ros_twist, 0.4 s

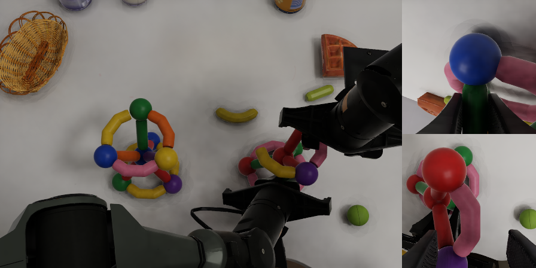R 222 -163 188, 8 5 -100, -13 -99 -6, 50. L 204 -127 47, 62 -39 -68, 17 91 -37, 17. Camera -2 4 805, 36 1 -93, 2 -100 -1

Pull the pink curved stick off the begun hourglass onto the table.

right_twist: {linear: {x: 0.006, y: 0.004, z: -0.045}, angular: {x: 0.00, y: 0.00, z: 0.00}}
right_gripper: {position: 0.050}
left_twist: {linear: {x: 0.000, y: 0.000, z: 0.000}, angular: {x: 0.00, y: 0.00, z: 0.00}}
left_gripper: {position: 0.004}
